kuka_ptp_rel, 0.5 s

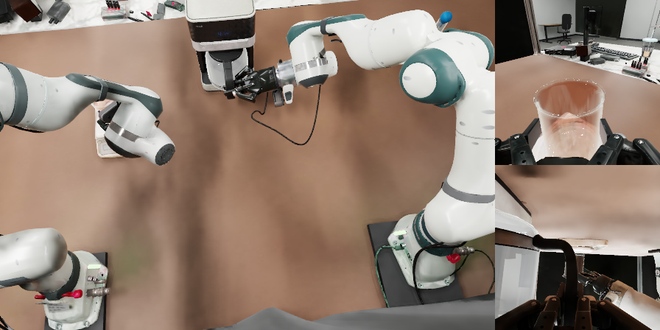R joints 11 44 24 -103 97 131 28, 527 11 137, -1 97 -24, -100 -3 -5, 18. L joints 8 26 -46 -141 103 98 -154, 514 400 134, 74 58 -35, 62 -78 0, 78. Camera -152 1 1131, 38 -2 -93, -11 -99 -2

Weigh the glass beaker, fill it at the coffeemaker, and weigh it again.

R: PTP_REL {A1 0.91, A2 4.38, A3 -1.89, A4 7.92, A5 -4.30, A6 -0.85, A7 4.81}
R: GRIP(0.2)
L: PTP_REL {A1 -0.41, A2 1.00, A3 0.45, A4 0.22, A5 0.54, A6 -0.58, A7 -0.31}
L: GRIP(88.0)
